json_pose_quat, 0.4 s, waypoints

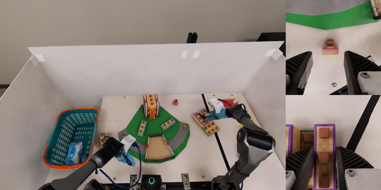R 427 -358 42, 44 24 -87, 46 -89 -1, 31. L 158 176 64, 9 -7 -99, -61 -80 0, 48. Camera -80 70 905, 63 0 -78, -2 -100 -1
{"right": {"position": [0.427, -0.358, 0.042], "rotation": [0.065, -0.939, -0.228, -0.250], "gripper": 0.031}, "left": {"position": [0.158, 0.176, 0.064], "rotation": [0.019, 0.946, -0.319, 0.055], "gripper": 0.048}}

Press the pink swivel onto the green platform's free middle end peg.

{"right": {"position": [0.425, -0.359, 0.051], "rotation": [0.061, -0.941, -0.232, -0.238], "gripper": 0.046}, "left": {"position": [0.156, 0.176, 0.062], "rotation": [0.018, 0.948, -0.311, 0.063], "gripper": 0.049}}
